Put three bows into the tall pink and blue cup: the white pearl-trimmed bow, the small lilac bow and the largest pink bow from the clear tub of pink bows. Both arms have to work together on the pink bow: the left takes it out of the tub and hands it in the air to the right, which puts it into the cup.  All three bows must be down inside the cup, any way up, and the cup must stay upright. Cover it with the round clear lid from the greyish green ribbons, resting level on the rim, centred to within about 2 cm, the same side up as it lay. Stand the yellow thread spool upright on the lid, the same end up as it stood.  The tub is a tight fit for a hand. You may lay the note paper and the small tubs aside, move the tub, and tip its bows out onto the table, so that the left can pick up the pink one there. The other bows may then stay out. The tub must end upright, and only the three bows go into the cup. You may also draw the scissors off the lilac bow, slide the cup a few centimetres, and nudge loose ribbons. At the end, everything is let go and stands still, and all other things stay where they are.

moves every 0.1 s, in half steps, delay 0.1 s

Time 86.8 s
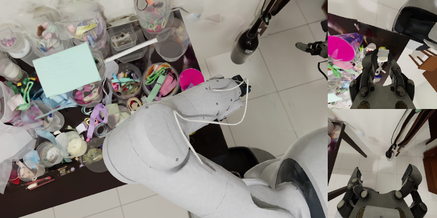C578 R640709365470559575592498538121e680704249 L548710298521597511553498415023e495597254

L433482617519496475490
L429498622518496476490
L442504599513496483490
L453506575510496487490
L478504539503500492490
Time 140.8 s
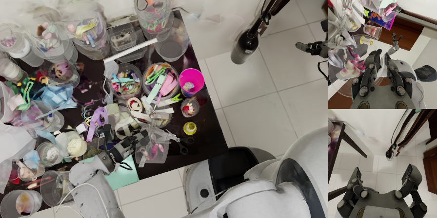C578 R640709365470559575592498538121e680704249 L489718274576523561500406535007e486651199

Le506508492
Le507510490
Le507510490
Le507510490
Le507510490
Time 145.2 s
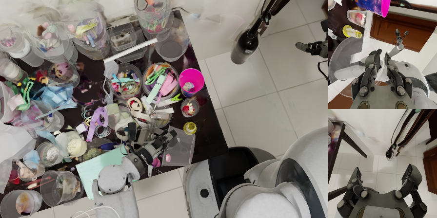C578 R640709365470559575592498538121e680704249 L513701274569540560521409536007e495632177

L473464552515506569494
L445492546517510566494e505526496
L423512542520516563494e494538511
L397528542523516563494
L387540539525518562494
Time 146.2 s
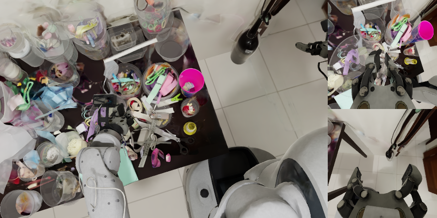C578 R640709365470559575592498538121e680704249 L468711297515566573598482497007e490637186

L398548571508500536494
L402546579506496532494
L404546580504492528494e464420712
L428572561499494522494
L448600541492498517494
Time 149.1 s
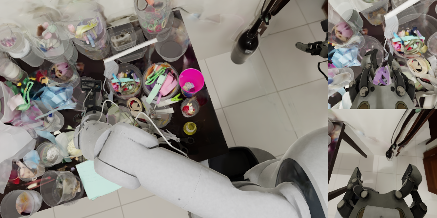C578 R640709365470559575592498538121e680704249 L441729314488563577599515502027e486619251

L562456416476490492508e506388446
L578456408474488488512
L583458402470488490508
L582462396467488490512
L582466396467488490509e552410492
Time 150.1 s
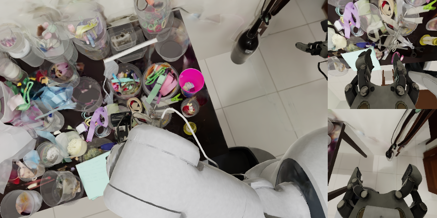C578 R640709365470559575592498538121e680704249 L480721263492596528598502520055e499584245

L574564400464488488500
L574572406467488487500e461554505
L572574409469488489500e452566496
L555572438482494491500
L535568464494498495500
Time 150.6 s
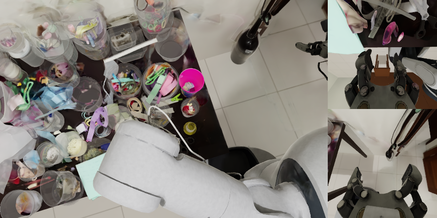C578 R640709365470559575592498538121e680704249 L495737242499600502596501529055e494593248

L514540485
L506512495
L498500503
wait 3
L499516504500512500500
L502530507500522500500
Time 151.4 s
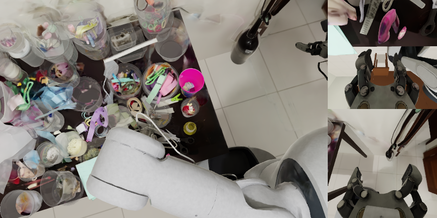C578 R640709365470559575592498538121e680704249 L498744239500600500596500528055e488602247

L504546501498514499500
L502554497
L501544496
L504532495
L503524500
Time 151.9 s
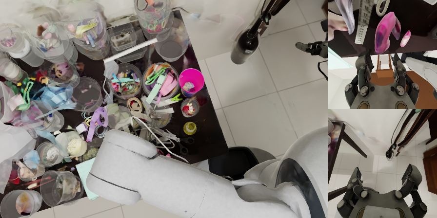C578 R640709365470559575592498538121e680704249 L498755240500600500598500520055e485612247

L502518501
L498510509e494510491
L496504512e496504492
L497502518
L497500520
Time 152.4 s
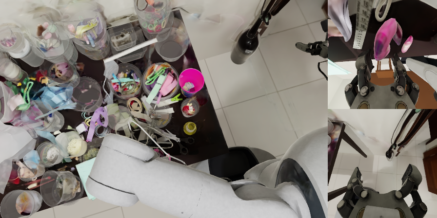C578 R640709365470559575592498538121e680704249 L497757242500600500598500520055e484615246

L498500519
L498500519
L497500520
L497500518
L497500518
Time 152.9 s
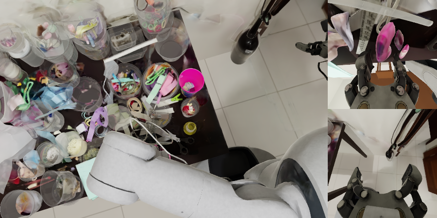C578 R640709365470559575592498538121e680704249 L496757247500600500598500520055e484615247

L497500518
L499502512500500500460
L500502503500500500460
L501500498500498500460
L501500498500498500477
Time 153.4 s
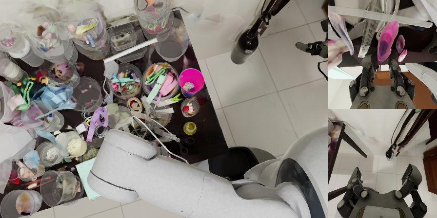C578 R640709365470559575592498538121e680704249 L496757249500600500598500520016e485615248

L501500498500500500492
hold
hold
hold
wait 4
L501490496500500500520
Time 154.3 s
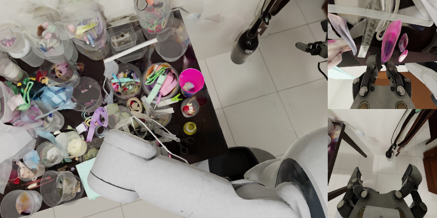C578 R640709365470559575592498538121e680704249 L496757249500600500598500520000e485614248

L500480493500500500520
L500462500500500500537
L500448507500500500524
L498444509502500501532
L497448508503500500521
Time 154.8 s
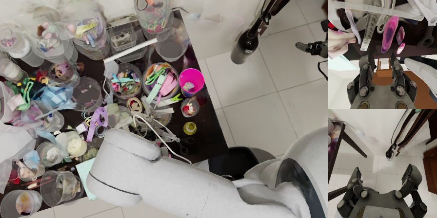C578 R640709365470559575592498538121e680704249 L496749248500600499598500520044e487607247

L498470506501498498512
L496490505
hold
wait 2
L500496510506504482495
L500494520515508464495
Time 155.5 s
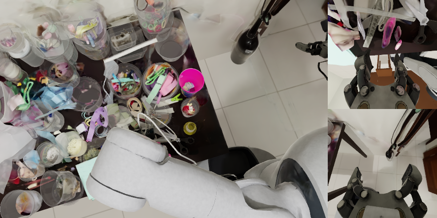C578 R640709365470559575592498538121e680704249 L497744249504600501598496520059e488602246

L485494523519508459490
L485494523518510456493
L486502522516508467492
L489508517512504474495
L503520512507502485500
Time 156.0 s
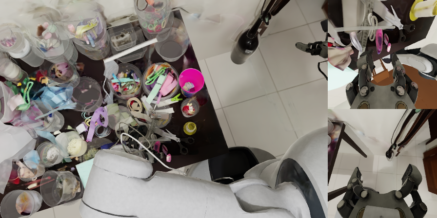C578 R640709365470559575592498538121e680704249 L497742255540590514591458508047e484607238

L505534506e485538476
L510522503e491524483
L504506501
hold
hold
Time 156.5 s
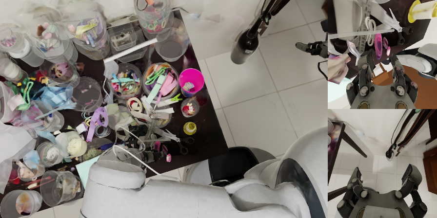C578 R640709365470559575592498538121e680704249 L498746256544588515589454507045e481613234

hold
hold
L497506500
L497510500
L500510500
L500500500
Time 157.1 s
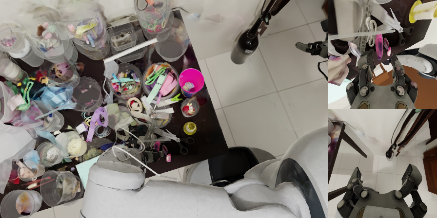C578 R640709365470559575592498538121e680704249 L498747257544588515589454507044e481614234

L500500500
hold
hold
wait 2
L504500501
L508500503500500503500
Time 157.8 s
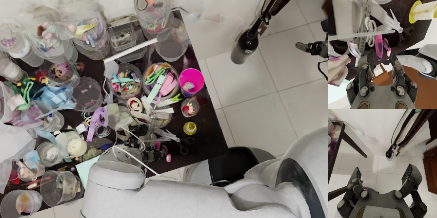C578 R640709365470559575592498538121e680704249 L498747257544589515589455507044e481614234

L509500504499500504500
L509502504499500504500
L509504502501500506500
L509504502
L509504502499500504500
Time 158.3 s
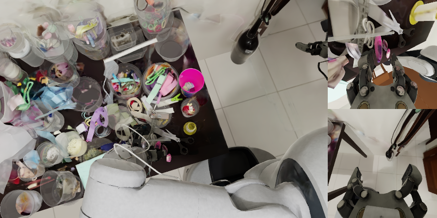C578 R640709365470559575592498538121e680704249 L500748258540590515591459507044e481613235

L508506503498500506500
L509506502
L507508500499500504500
L507508500501498506500
L507508500499498504500
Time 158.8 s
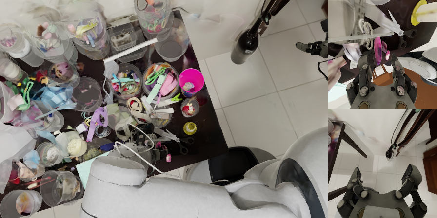C578 R640709365470559575592498538121e680704249 L502750258535593515593464508044e482613236

L506508499499500504500
L504510501499500504500
L504510501499500504500
L504508501499500504500
L506508499499498504500
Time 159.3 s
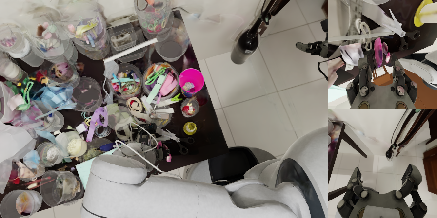C578 R640709365470559575592498538121e680704249 L503752258531594514594468509044e482614236

L506508502499498504500
L504504501500500503460
L502502501502500501460
L501500498500500500470
L501500498500500500475
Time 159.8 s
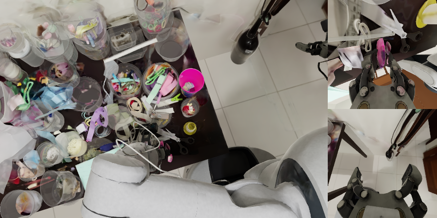C578 R640709365470559575592498538121e680704249 L504753259528595514595470510026e482614237

L501500498500500500475
L500500500500500500475
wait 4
L501480498
L501462496
L500440500
L499428504
L498428509
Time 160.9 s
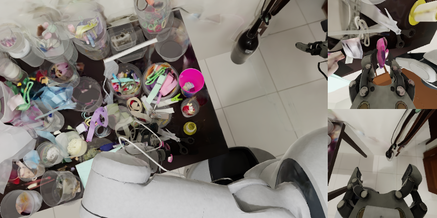C578 R640709365470559575592498538121e680704249 L504745258529595514595470510026e484607237

L497436508
L496464505
L498488503
hold
hold
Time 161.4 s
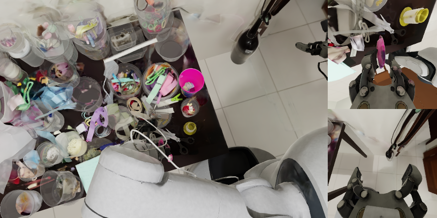C578 R640709365470559575592498538121e680704249 L504735259528595514595470509026e489595238

hold
R468488476502480504492 L515470514514516495490
R435474450504462508492 L529440527529532489490
R417464431506448512484 L534420541540542488490
R404458422506440515488 L538410546544548488490
R405458420507440513483 L547414554545548487490
R402458417506438512489 L553420558545546487490
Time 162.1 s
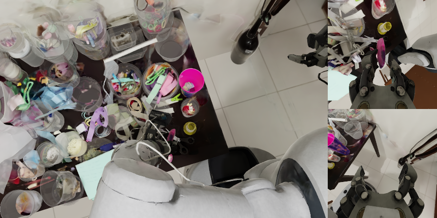C578 R620701350435551557568505573101e685703248 L513717268546584529587464467026e492588233

R399458418506438512483 L566430568545546487490
R400458421509438512488 L577436577545546487490
R399460418507436513483 L591442585544546486490e465550463
R400460421507438513488 L594448587544546486490e456574472
R400458421507438513483 L596448591545546484490
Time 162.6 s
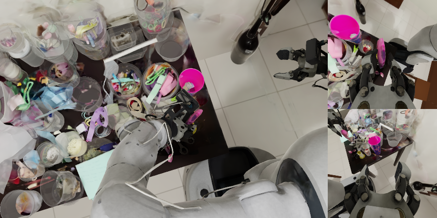C578 R593690327408538513516505599075e687701260 L532701285569565533559477422026e489593225

R398456419507436513488e483478605 L596452588544544486490
R417466437506450509488e486474595 L574462571534534488490
R441478455506464505493 L557472551524526491490
R469488479503480502500 L529490525511514496490
R488494496500494503500 L508502506
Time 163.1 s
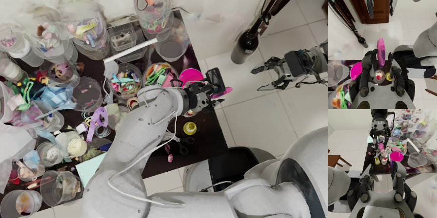C578 R572681310409529472471500596056e683698279 L552691303584547525528500404026e482608229

L498504499
hold
hold
hold
R478508493509498502500
R454516485518496506500
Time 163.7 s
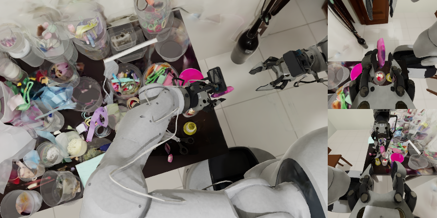C578 R572681310408529473471498596056e681698280 L552691303584548525529499404026e482608231

R447514477515494507494
R451512478509494504494e482500504
R456510482505496504500e498494516
R463516486
R464514488
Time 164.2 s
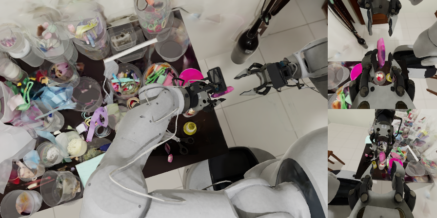C578 R559686307408529473468487594050e674699280 L552691303584548525528499404026e482608231

R463508486e495492516
R477504490499500502460e508490519
R497508498501500498460
R502504501501500498463
R502500501501500498482
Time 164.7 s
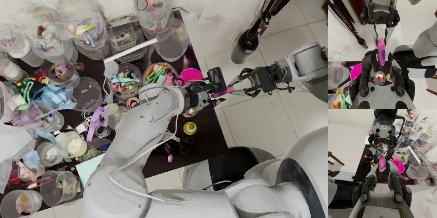C578 R554687305408528473468487594016e673698281 L552691303584548525528499404026e482608231

R502500501501500498487
R502502501500500500487
R502502501500500500487
hold
hold
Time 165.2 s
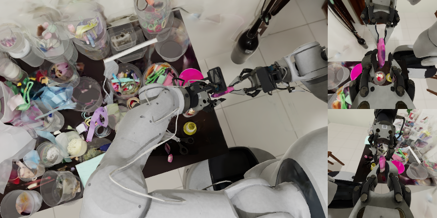C578 R554687305408528472468487594013e673698281 L552691303584547525528499404026e482608231

hold
hold
L499500502500500500522
L499500502500500500522
L500500500500500500518
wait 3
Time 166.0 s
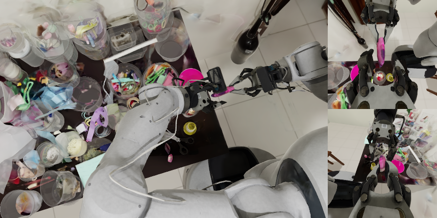C578 R555687305408529473468487594013e674697283 L552691303584548525529499404046e482609228

hold
R515490504 L470482493
R531480509500500497490 L439466484
R515492524502506484490e526474545 L407478490500490510513
R489508531504512475490e501468558 L393496491498482519513
R462526534505514464490 L379516490493474530528e522438471
R444536537504516455490 L367532489488470536522e533410503
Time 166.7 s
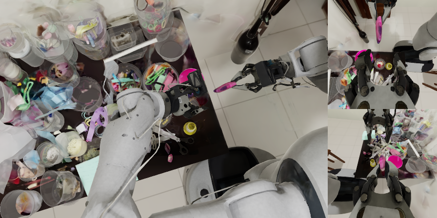C578 R556688310412542479473492596013e674693290 L533689299578556529535499406062e482608217

R430530535502514454490 L359540483485470539533
R429528537502514454490 L361544482485470539522
R429528537505516454490 L367548484485472536533
R429530537504516452490e391410547 L372554483486472535523
R439522527502512461490e407408540 L382570483489474531515
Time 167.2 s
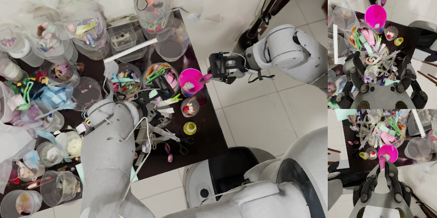C578 R539700321439579492488501599013e650680302 L495701295542583537560505420117e487595219

R453518529506510466490 L389580481488478529500
R472508514503506482490 L398592482489480524500
R487498500 L404598484491480521500
Re510472523 L408602482490482520500
Re514466528 L408604482490482520500
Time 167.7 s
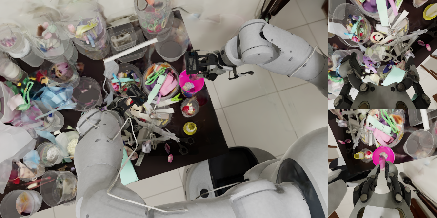C578 R532702324450586496493501600013e637668306 L471722291517592535571513430120e483604222

R507500513 L426584489495484516500
R504498508 L445564486496488512500
L473534492496494505500
Re506482512 L491514496
Re506482512
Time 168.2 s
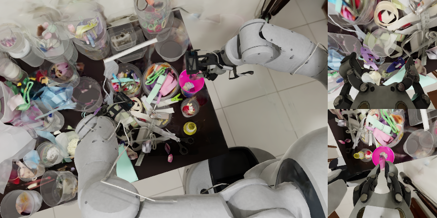C578 R533702324450587496493500600013e638665309 L457737289504595532576518437120e480617224

R504500505
hold
hold
hold
hold
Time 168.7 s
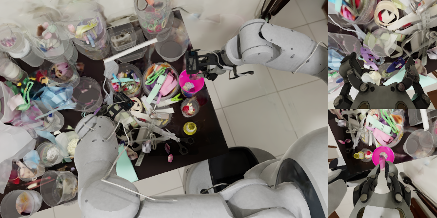C578 R533702325450587497493500600013e639663310 L457737289504595532576518437120e480617226

hold
hold
R485528496500500490490 L500522507494500505500
R472554494500500480490 L499544517486500512500
R474562491501498483490 L503552515487500510500
R485556493500498493490 L503550510491500506500
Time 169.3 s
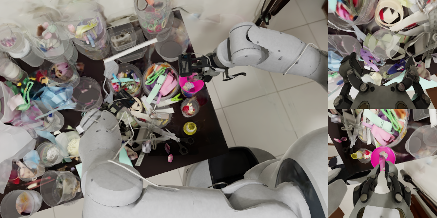C578 R530709325457590497493500600012e633661308 L456742292499596527575518437120e480618233

R495560496e492500494 L499546504
R500562497e498504496 L500540507
R505558504 L500524500
R503554500 L498508499
R501532496498500499514
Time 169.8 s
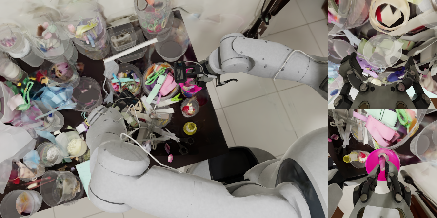C578 R529723325459591497493500600012e630662305 L457751293498597524575517436120e482623242

R501512496498500499512
R498502496500500500509
R498500496
hold
hold
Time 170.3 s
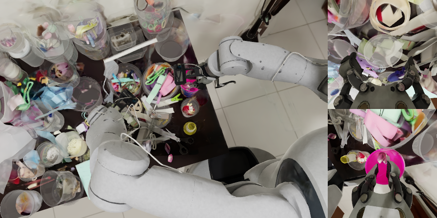C578 R529726324459591497493500600023e630663304 L457751293498597524575517436120e482623243

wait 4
L500504500
L502508501
L500510503
L499508502
L499508502
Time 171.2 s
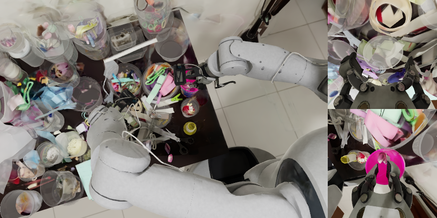C578 R529726324459591497493500600023e630663304 L457752294498597524575517436120e482624244

L500508500
L500510503
L500508503e507500518
L500508503e507500520
L498508499
